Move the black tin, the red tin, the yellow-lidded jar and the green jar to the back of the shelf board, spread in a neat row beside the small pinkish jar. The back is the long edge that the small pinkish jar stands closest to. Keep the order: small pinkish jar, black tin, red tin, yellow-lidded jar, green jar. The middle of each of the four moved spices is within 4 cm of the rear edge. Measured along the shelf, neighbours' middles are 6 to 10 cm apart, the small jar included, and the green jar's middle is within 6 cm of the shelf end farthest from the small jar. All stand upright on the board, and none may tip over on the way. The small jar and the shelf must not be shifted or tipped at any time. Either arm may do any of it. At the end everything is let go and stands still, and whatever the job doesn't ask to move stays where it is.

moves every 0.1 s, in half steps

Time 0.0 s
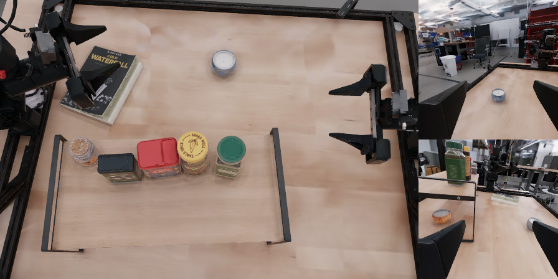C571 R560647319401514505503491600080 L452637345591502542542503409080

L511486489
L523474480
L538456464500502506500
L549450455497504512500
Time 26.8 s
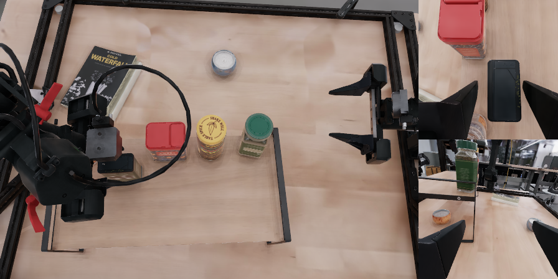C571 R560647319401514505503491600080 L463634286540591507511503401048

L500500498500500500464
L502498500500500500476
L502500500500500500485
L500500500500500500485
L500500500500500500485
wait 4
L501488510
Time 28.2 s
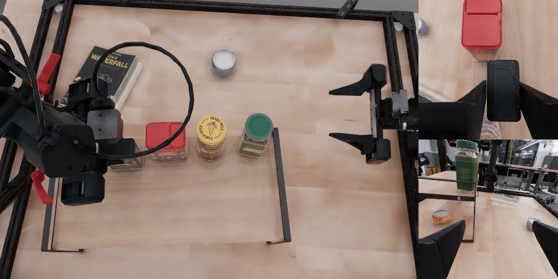C571 R560647319401514505503491600080 L464631292540591507511503401033

L500500526
L501498520500502500490
L499506514
L501508508
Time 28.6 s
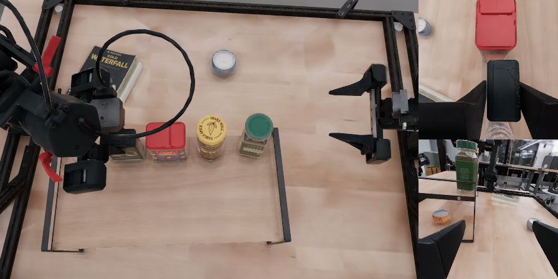C571 R560647319401514505503491600080 L464631296540591507510503401033

L500510506
L500508506
L500508506
L502508506
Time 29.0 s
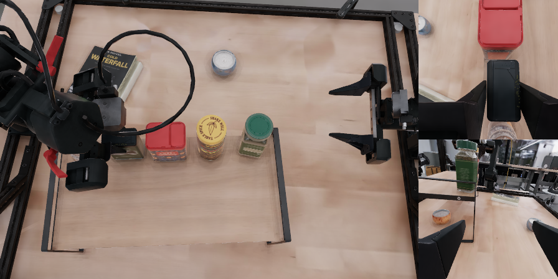C571 R560647319401514505503491600080 L464633297540591507510503401033

L502508504
L500504502
hold
hold
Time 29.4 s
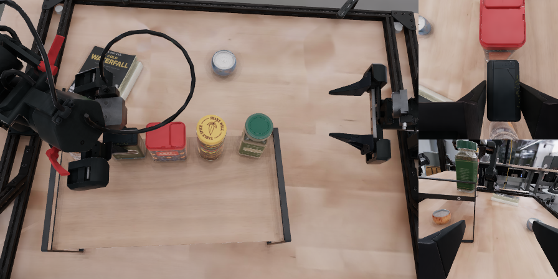C571 R560647319401514505503491600080 L464633297540591507510503401033

hold
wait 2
L500500500500502500515
L500500500500502500515
L500500500500500500513
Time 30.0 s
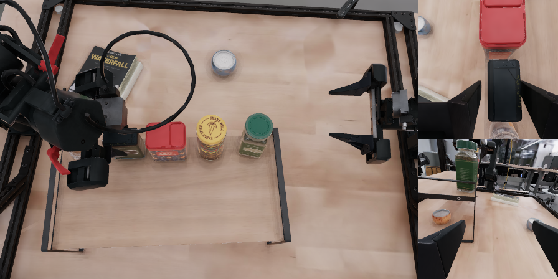C571 R560647319401514505503491600080 L464634297540591506509503400046

hold
hold
hold
hold
L500480500500500500532
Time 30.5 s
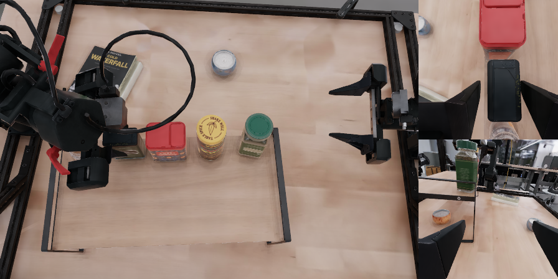C571 R560647319401514505503491600080 L464633297540591506510503400053

L500460500500500500532
L495438512500498496521
L492426526501496492500
L485444545501492490500
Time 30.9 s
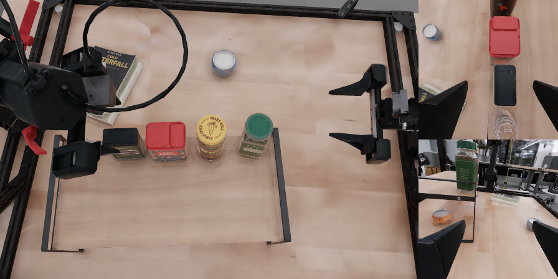C571 R560647319401514505503491600080 L463621301543590507512502401079

L482464561503492488500
L482478561503492488500
L480480561503492488500
L480484559501492488500
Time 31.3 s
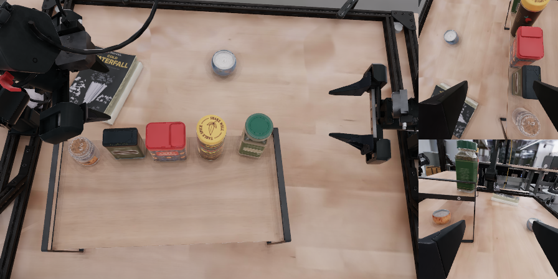C571 R560647319401514505503491600080 L459616313550586511518502402079

L482488553501494490500
L487492541501496492500
L493496522
L495496518
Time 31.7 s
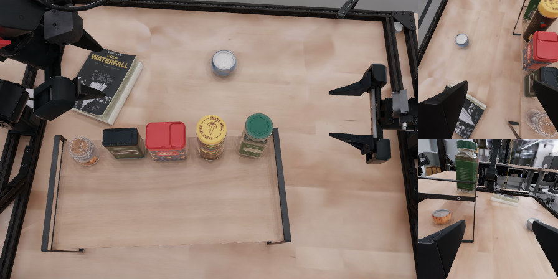C571 R560647319401514505503491600080 L457615320554583513521502402079

L493494520500498496500
L493496522
L493498514500498498500
L495496514
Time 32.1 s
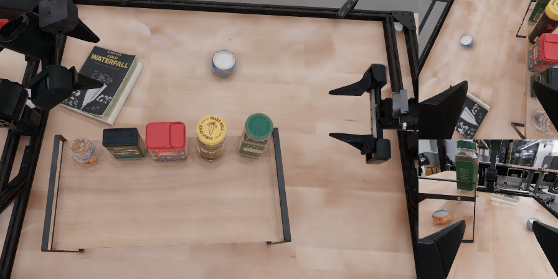C571 R560647319401514505503491600080 L455614324555582514523501403079

L497498510500498498500
L497498510
L495500510
L495500510500498498500
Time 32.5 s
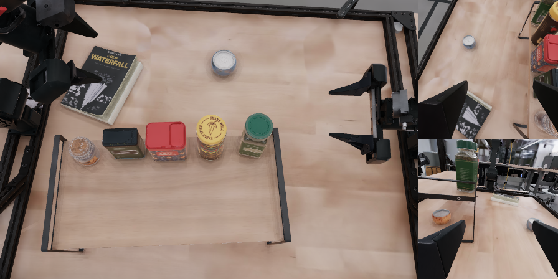C571 R560647319401514505503491600080 L455613326556581515524501403079

L497498508
L500500504
hold
hold
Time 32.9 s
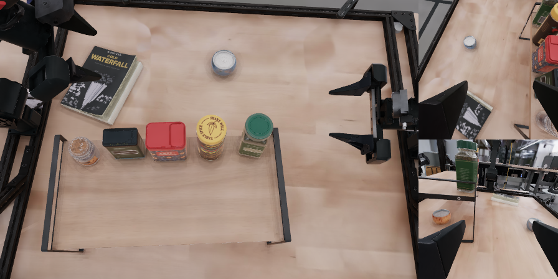C571 R560647319401514505503491600080 L454613326557581515524501403079

hold
hold
hold
hold
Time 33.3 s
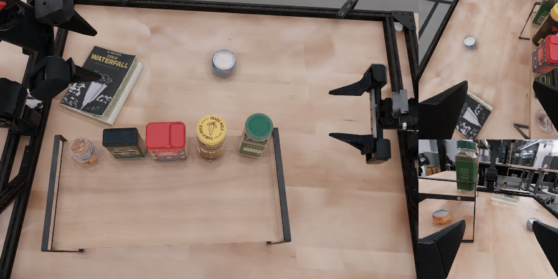C571 R560647319401514505503491600080 L454613326557581515524501403079

hold
hold
hold
hold
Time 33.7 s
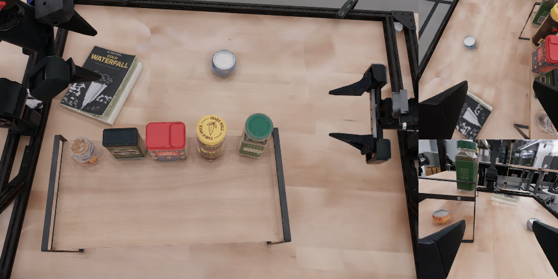C571 R560647319401514505503491600080 L454613326557581515524501403079

hold
hold
hold
hold
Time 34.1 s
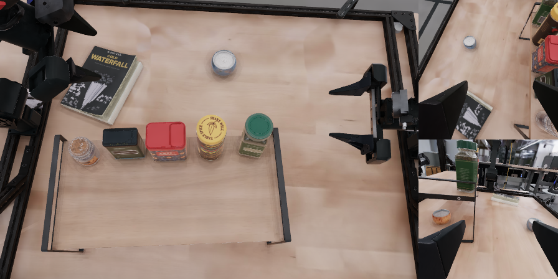C571 R560647319401514505503491600080 L454613326557581515524501403079

done
